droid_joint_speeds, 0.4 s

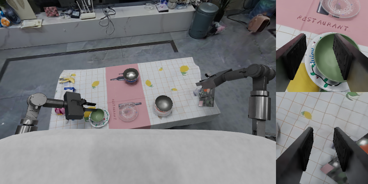R joints 124 -66 -87 -77 41 92 -35, 560 -405 165, 38 32 -87, 54 -84 -7, 27. L joints -85 -84 92 -108 -47 84 59, 413 287 95, 22 -68 -70, -92 -39 9, 36. Torso joints 14. Base. Camera 64 -1 883, 51 0 -86, 1 -100 0

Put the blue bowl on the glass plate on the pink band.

[0.00, 0.00, 0.00, 0.00, 0.00, 0.00, 0.00, 0.71, -0.02, 0.00, 0.01, 0.01, 0.02, 0.00, -0.04, 0.62, 0.000, 0.000, 0.000, 0.000]
